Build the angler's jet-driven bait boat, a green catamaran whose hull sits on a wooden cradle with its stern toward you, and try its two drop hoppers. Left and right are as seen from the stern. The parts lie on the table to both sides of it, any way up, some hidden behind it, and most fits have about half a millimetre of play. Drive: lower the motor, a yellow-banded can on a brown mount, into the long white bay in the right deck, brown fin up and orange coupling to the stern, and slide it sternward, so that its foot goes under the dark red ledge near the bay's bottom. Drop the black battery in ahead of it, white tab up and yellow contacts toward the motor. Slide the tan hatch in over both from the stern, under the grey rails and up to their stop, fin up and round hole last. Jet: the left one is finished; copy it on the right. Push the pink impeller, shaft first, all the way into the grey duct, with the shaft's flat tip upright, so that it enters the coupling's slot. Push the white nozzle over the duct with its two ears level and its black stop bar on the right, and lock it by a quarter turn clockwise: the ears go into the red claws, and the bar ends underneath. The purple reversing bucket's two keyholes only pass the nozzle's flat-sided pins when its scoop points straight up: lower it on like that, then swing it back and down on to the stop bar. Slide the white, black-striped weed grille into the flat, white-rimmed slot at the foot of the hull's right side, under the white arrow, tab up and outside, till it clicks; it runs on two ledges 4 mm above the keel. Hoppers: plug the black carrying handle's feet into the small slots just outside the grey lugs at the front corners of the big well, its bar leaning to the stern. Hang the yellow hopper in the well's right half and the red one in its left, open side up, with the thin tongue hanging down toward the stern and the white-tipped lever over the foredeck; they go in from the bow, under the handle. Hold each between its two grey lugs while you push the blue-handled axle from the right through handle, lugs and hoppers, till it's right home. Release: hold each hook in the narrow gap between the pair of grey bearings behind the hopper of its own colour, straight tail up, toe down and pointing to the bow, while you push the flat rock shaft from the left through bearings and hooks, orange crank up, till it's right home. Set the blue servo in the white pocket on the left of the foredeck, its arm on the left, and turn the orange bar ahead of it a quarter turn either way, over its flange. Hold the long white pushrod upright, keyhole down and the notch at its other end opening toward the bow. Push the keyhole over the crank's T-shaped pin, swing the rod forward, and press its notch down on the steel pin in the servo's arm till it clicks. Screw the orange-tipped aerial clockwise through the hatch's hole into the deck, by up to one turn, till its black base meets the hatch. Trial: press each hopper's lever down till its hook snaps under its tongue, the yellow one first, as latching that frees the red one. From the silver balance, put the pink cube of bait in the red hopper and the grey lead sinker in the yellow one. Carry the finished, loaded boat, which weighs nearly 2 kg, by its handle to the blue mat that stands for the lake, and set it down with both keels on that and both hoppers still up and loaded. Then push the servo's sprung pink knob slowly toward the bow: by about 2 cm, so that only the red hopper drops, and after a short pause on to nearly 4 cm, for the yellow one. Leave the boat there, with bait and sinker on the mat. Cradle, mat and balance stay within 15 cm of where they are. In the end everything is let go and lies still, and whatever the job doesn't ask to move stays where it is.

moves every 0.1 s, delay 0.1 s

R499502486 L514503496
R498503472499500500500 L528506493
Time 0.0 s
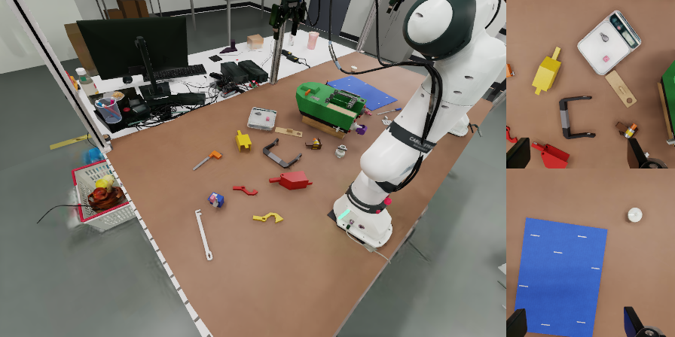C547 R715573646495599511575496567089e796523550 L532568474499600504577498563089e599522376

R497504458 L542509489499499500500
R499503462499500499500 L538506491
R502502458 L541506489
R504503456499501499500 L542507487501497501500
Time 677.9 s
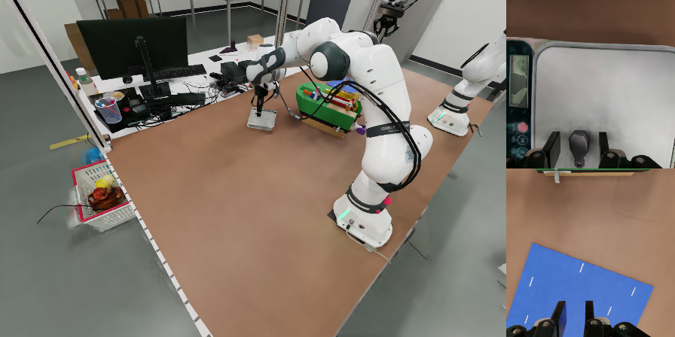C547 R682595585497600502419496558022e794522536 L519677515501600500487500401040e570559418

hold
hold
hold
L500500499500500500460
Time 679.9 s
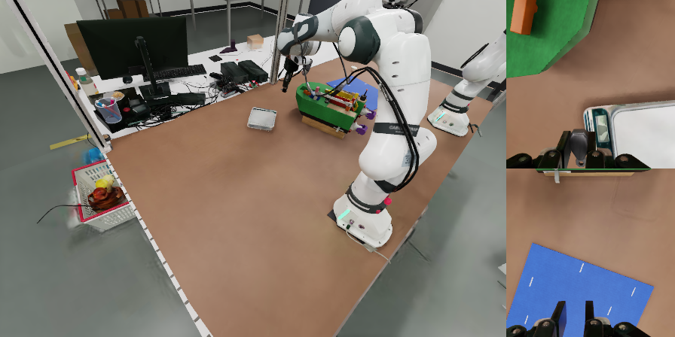C547 R682595585497600502419496558022e794522536 L553646529494600508467505406019e587542412

L531477492498499502490
L534476492498499502490
L535476491498499502490
L539474491498499503490
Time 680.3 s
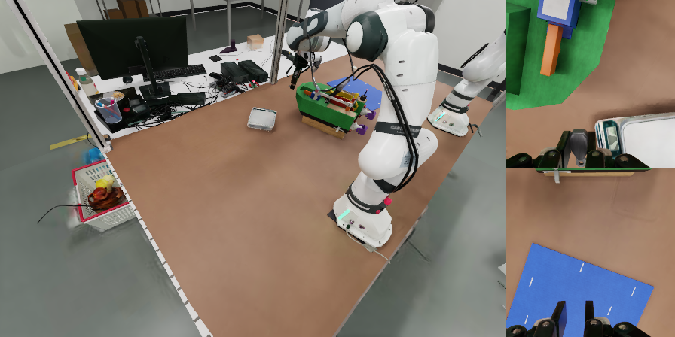C547 R682595585497600502419496558022e794522536 L563641530493599509464506407019e591539410

L530479490498498503490
L532478490498499503490
L534477489498499503490
L539476490498499503490
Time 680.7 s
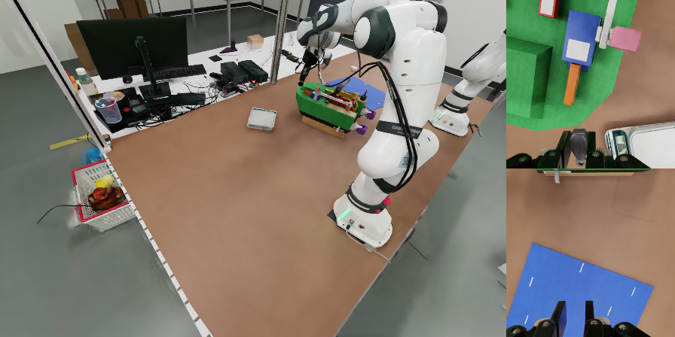C547 R682595585497600502419496558022e794522536 L574636530491599510461506408019e595536407

L530480490498498502490
L531479490498498502490
L533478489498499503490
L538477490498499503490
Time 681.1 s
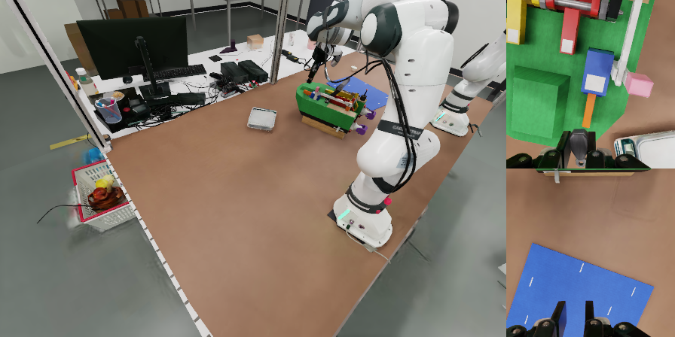C547 R682595585497600502419496558022e794522536 L584632530490599511458506410019e598534406

L530480490498499503490
L532480489498499503490
L533480489498499503490
L538478489498499503490
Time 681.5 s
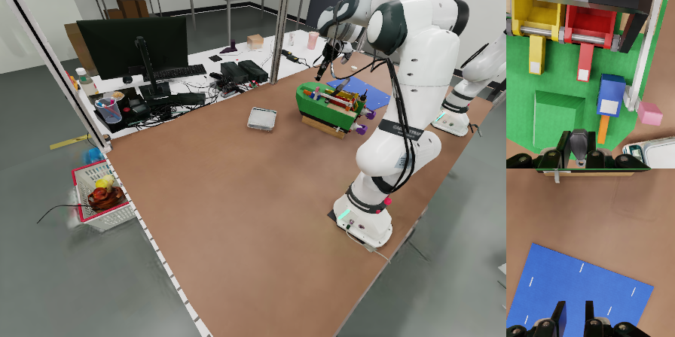C547 R682595585497600502419496558022e794522536 L595628530489599512454506411019e602533404

L529481489498498503490
L530481489498498503490
L532481489499499503490
L538480489499499503490
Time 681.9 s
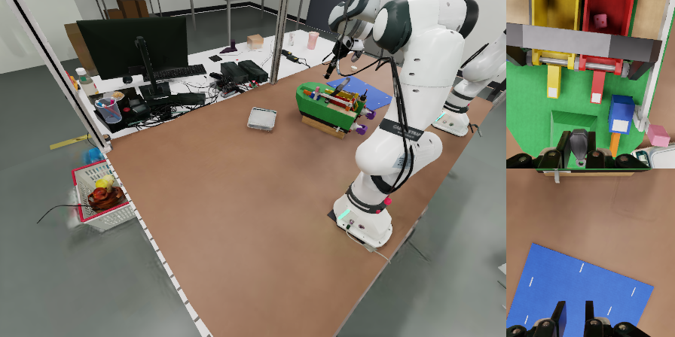C547 R682595585497600502419496558022e794522536 L606624530488598512451505413019e605532403

L529483490499498503490
L531482488498499504490
L532482488499499504490
L538481488499500504490
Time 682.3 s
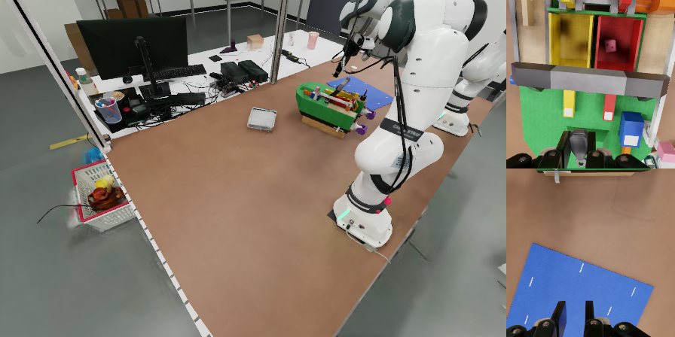C547 R682595585497600502419496558022e794522536 L617621529486598514448505415019e608531402

L529484490499499503490
L530485488499499503490
L532486487499499504490
L537487485499500504490
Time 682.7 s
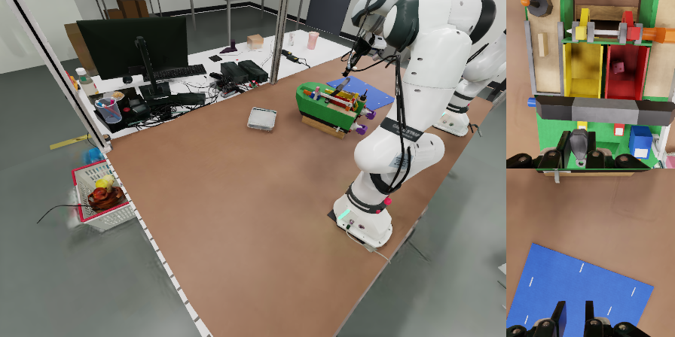C547 R682595585497600502419496558022e794522536 L628619527485598515445504417019e611530400

L539495478499501505490
L537502473499502506490
L522503476499500505490
L508510482499498504490
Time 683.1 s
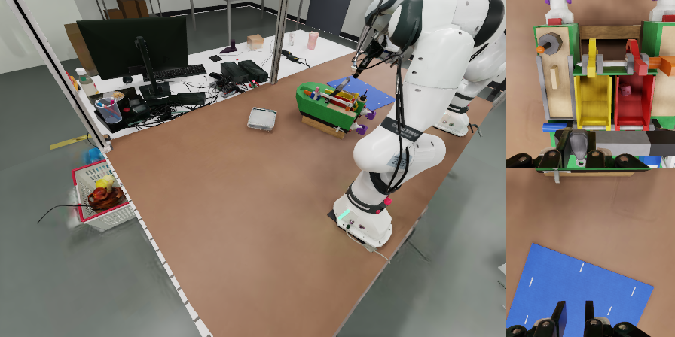C547 R682595585497600502419496558022e794522536 L641620523482597516440502420019e613530400

L496515491500497502490
L491520497501496501490
L491521500501496501490
L492519501501496501490
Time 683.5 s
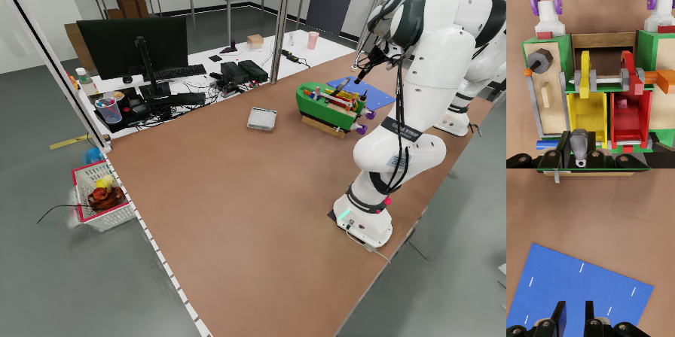C547 R682595585497600502419496558022e794522536 L642625520480597515439500421019e614530399

L495512502501496500490
L497509503501496500490
L497506504501496500490
L496506504501496500490
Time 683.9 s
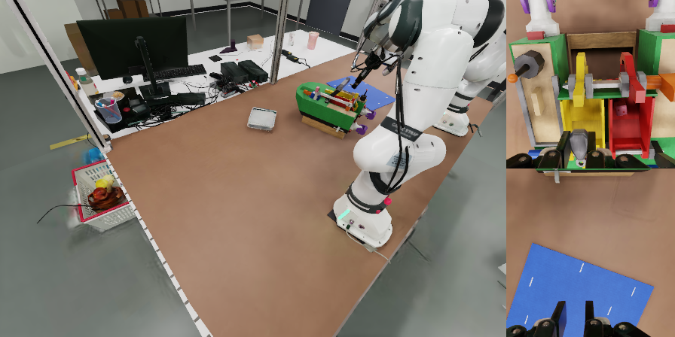C547 R682595585497600502419496558022e794522536 L641631519480597515439500421019e614530400

L496506504501496500490
L496507504501496500490
L496507504501496500490
L496506504501496500490
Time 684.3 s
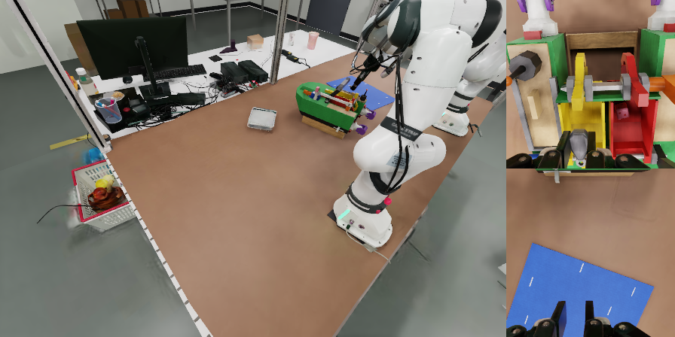C547 R682595585497600502419496558022e794522536 L640633520480597515438500421019e614531401

L497503504501496500490
L497500504501496500490
L497498504501495501490
L497497503501495501490
